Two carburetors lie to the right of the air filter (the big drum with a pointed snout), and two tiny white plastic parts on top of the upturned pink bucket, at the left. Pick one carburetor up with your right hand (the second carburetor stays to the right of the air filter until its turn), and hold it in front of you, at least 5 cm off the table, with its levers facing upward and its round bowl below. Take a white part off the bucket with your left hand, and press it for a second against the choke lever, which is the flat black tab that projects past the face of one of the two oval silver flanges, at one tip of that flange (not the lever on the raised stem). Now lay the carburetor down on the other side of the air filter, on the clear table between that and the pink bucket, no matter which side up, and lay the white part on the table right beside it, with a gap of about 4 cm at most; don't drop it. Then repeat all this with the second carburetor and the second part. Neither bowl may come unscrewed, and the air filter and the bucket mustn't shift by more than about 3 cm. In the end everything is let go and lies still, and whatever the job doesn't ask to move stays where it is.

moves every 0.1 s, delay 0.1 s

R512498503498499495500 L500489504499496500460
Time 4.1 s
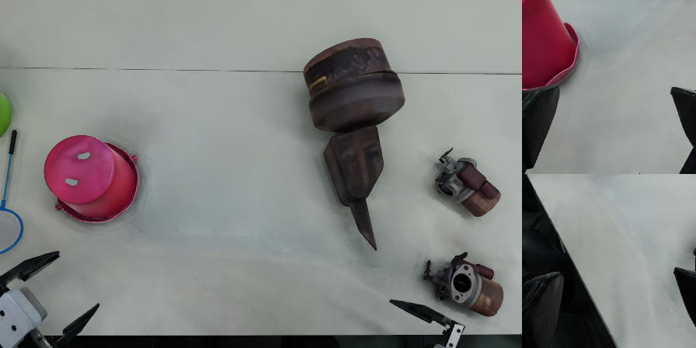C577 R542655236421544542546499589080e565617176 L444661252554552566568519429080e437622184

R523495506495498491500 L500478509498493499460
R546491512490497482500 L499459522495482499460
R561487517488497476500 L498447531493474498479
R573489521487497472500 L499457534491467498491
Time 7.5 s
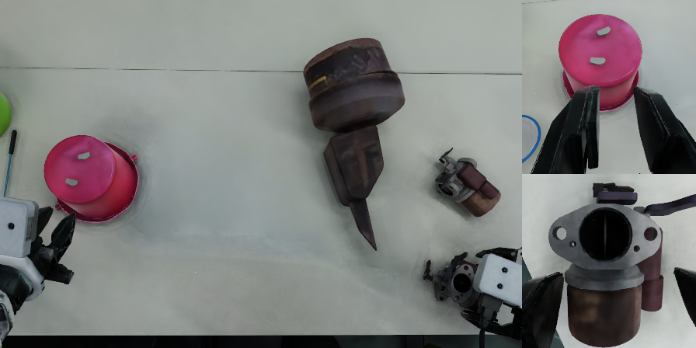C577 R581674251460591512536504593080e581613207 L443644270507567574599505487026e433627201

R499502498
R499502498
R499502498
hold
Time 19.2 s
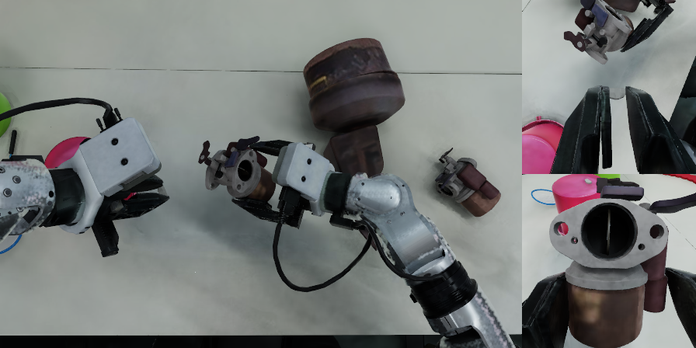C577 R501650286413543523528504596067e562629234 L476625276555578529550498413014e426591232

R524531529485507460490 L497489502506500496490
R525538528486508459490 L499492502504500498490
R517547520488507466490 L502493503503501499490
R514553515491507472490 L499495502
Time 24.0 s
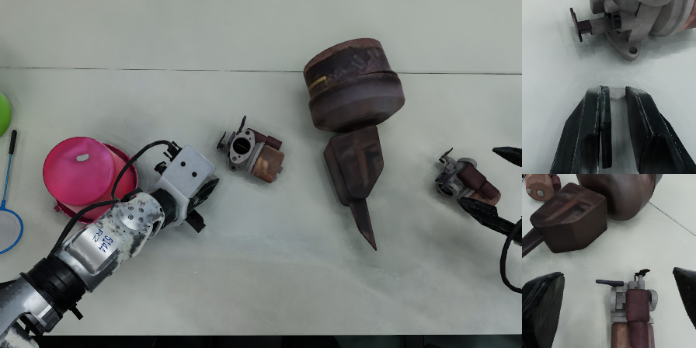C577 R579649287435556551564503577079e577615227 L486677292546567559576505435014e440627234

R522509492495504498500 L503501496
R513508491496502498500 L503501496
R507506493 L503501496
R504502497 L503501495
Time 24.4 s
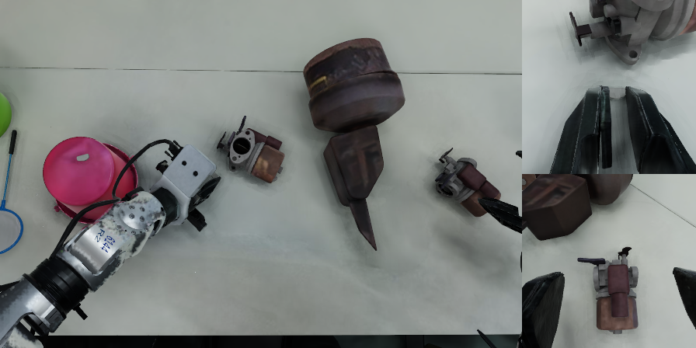C577 R583651285438559552567504574079e575612234 L486677292546567559576506435014e441627234

R504500499 L503501496
R503500499 L503501496
R503500500 L502501497
R503500500 L502501497
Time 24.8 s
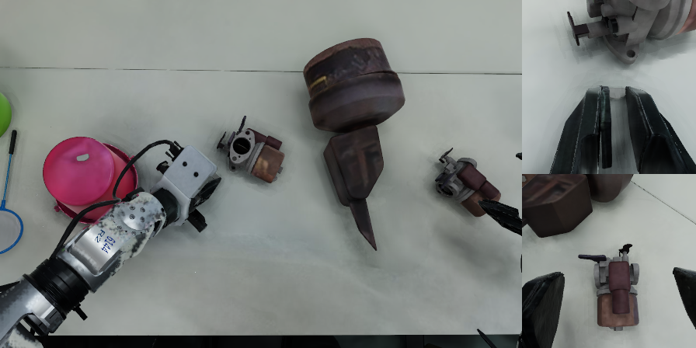C577 R584651285439560551567504574079e575612234 L486677292546567558575505434014e441627234

R502500500 L502501498
R502500500
hold
hold
hold
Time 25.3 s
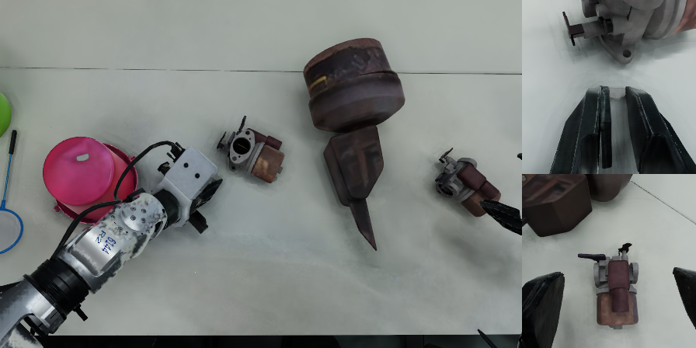C577 R584651285439560552567504574079e575612234 L487677291546567558575505434014e441627234

R500502501498500498500 L500500499500500500514
R499505501496500495500 L500500500500500500512
R497510503491500490500 L500500500500500500509
R496514504487499485500e509501482
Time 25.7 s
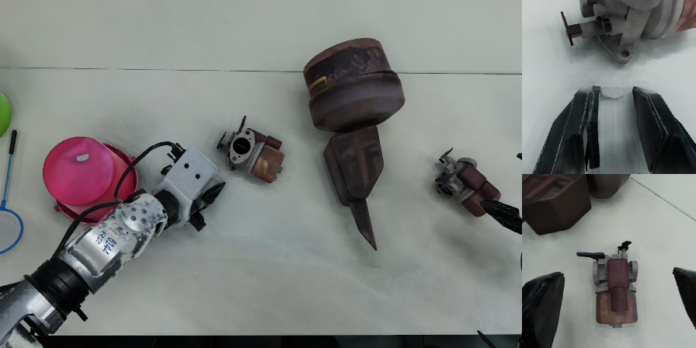C577 R584652285441563550567504574079e575612234 L487677291547567558575505434025e441627234

R491517507485499483500 L498488500
R490520511485500483500 L498477500500498500500
R495527506484500481500 L488453500501491500500
R497530505485500482500 L480433503503483498500
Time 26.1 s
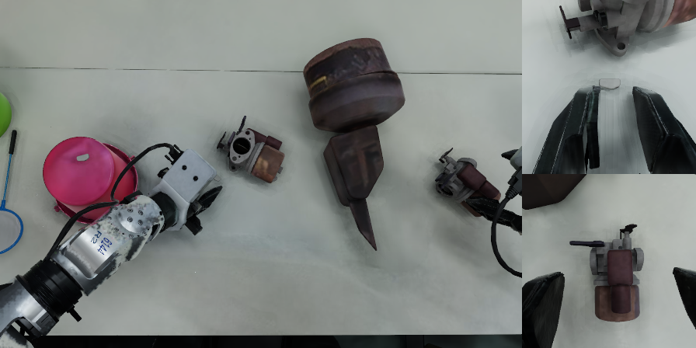C577 R582659287457583535567504574079e576612232 L485673290544569557576505436025e437624232

R498531503487500485500 L467428501503475498500
R500529502489501487500 L463431499503469497500
R502523500492501489500 L458447498503464498500
R501519500493501491500 L455460499503461498500
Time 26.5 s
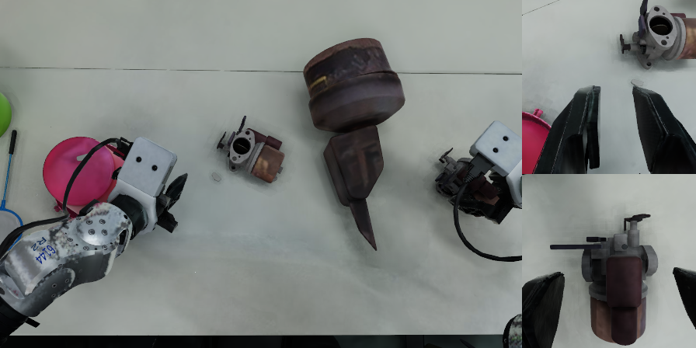C577 R580669288469592523568504574079e572614238 L471653287521569569594507465025e430619227

R502513502495500493500 L454475499503460498500e498507481
R501511502496500494500 L451481500504459499500e502512483
R502507500497500495500 L455486501505462500500
R501503500499500497500 L458488501504466501500
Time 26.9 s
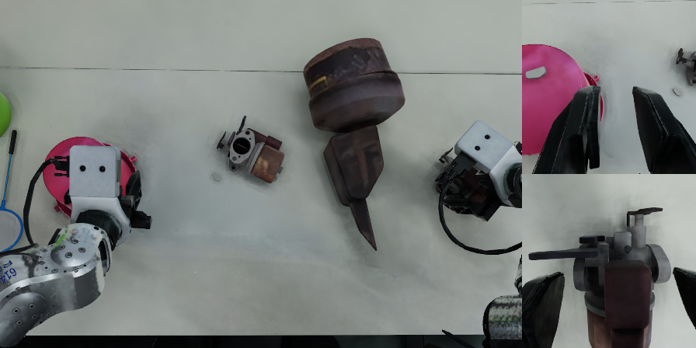C577 R580673289475595518568504573079e569614241 L458649284492569572600507505025e429620221

R500500502 L468491501504474500500
R499499503 L476493500503481500500
L485494501502489500500
L491494502502494500500
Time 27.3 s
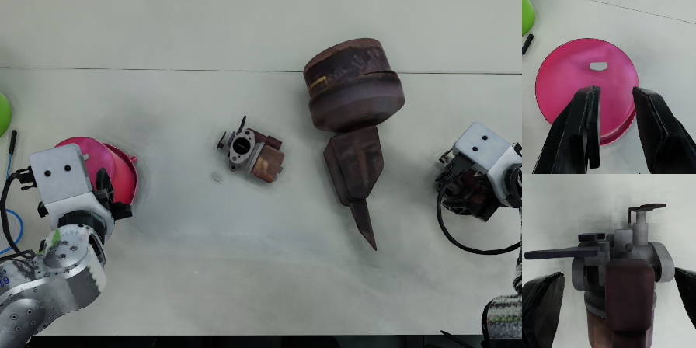C577 R580673288476595518568504573079e569615241 L450648283472568568595507531025e430623219

L495495502502497500500
R499499502 L495495503502497500500
R499499502 L496495503502497500500
L496495502502497500500
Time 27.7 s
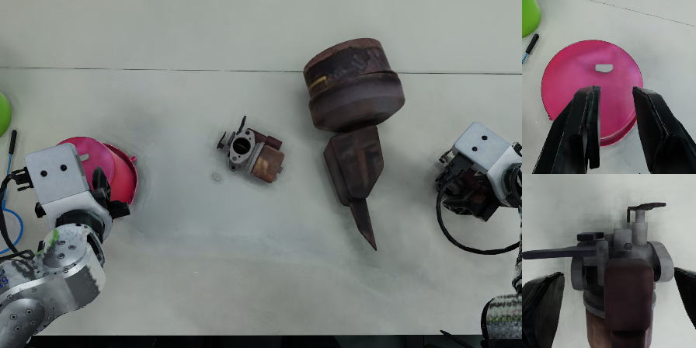C577 R580673289477596518568503573079e568615241 L449648283471568568594507534025e430623219

L497496502
L498497502
L499499501
hold
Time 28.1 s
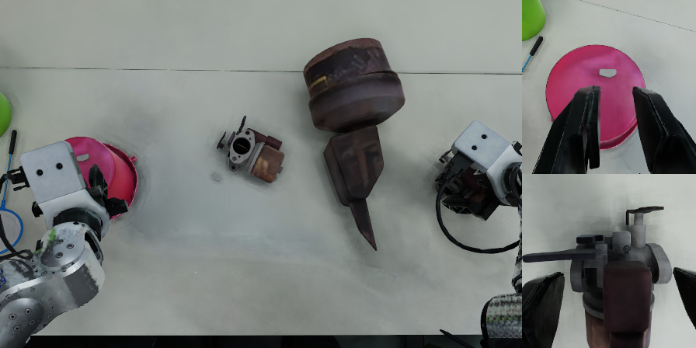C577 R580673289477596518568503573079e568615241 L448647283470567568593506536025e430623219

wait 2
R500500500500500500460
R500500500500500500460
R500500500500500500460
R500500500500500500460
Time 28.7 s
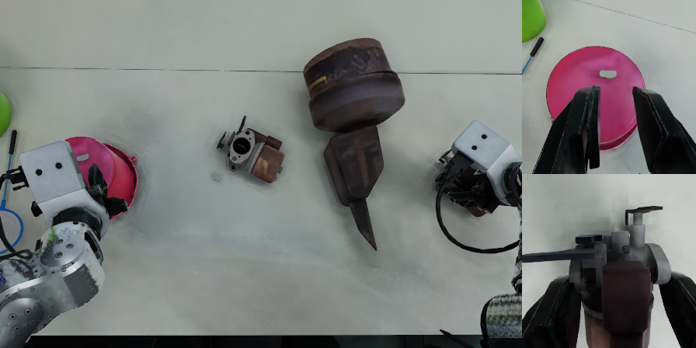C577 R580673289477596518568503573054e568615241 L448647283469567568593506536025e430623219

R500500500500500500460
R500501500500500500460
hold
hold
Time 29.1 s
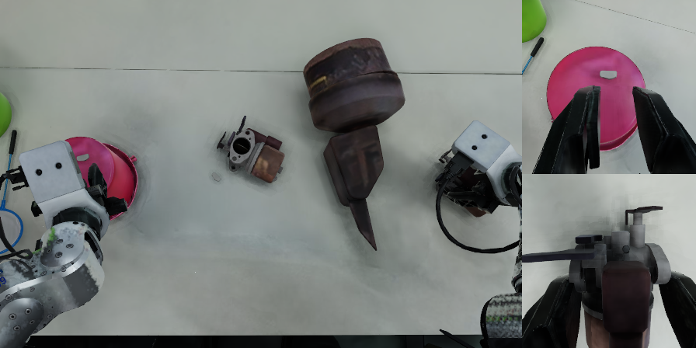C577 R580673289477596518568503573054e569615241 L448647283469567568593506536025e430623219

hold
hold
R499487499503500501490
R497474498506501503490
R490448499513502507490
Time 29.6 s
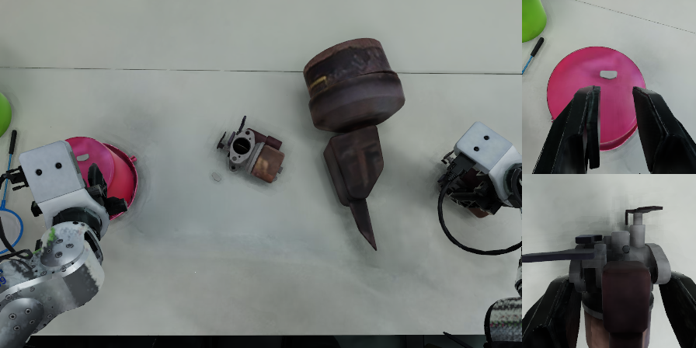C577 R582671287478596519569502572054e572613236 L448647283469567568593506536025e430623219

R481428504520502511490
R467422502527503514490
R450425501532503517490
R433437500536503519490
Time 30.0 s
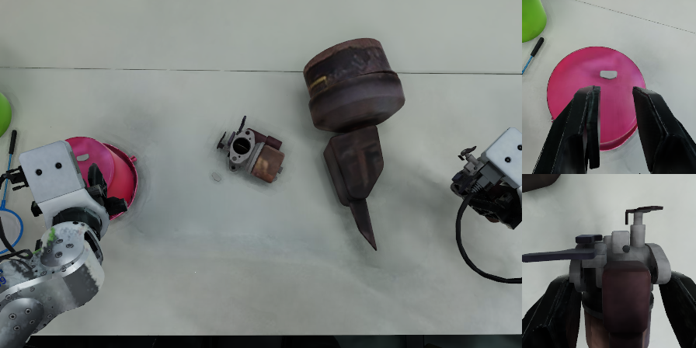C577 R574653283469586540573495568054e580612220 L448647283469567568593506536025e430623220

R426443502540504518490
R423454501542505517490 L498503505
R426464498541506515490 L495506510
R427478498540506515490 L493510514
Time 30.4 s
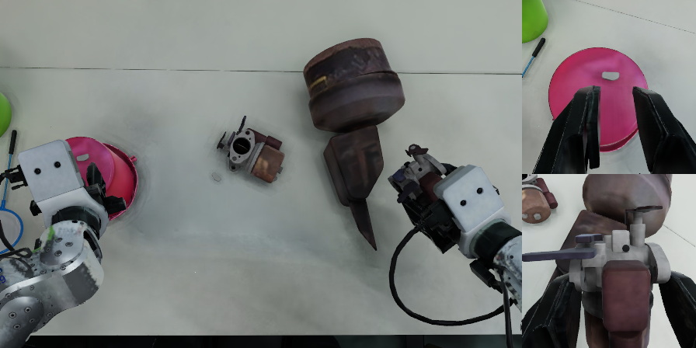C577 R551644282458558570579486560054e577620206 L447647284469566568593507537025e430623220

R428488498540506514490 L493513515499501499500
R427499498539505514490 L496513511
R426504498539503514490 L499512506
R431508496535502513490 L502510502
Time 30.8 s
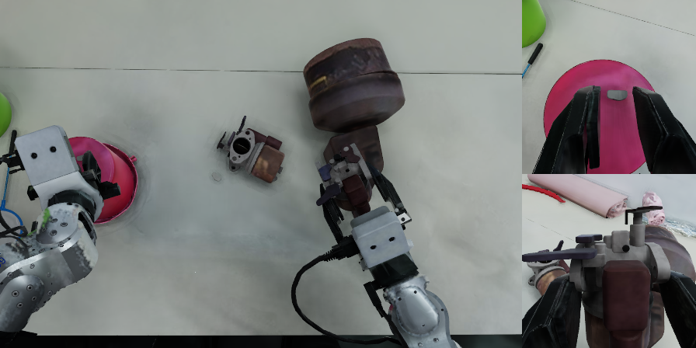C577 R526644284462509592589477539054e559637200 L445652288469567567593507536025e431623221

R435507493532500512490 L502508501
R451504491524499509490 L501505500
R464503490517498507490 L502503500
R481500491509498505490 L502501500
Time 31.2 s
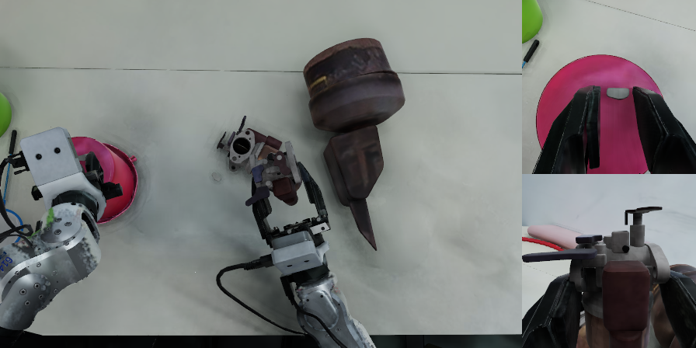C577 R509647284465477591592474529054e545643206 L445653289469567567593507536025e431624221

R488497492505498504490 L502501500
R493495494502498503490 L502501500
R494493495502498503490 L502501500
R494493496502498503490 L502501500
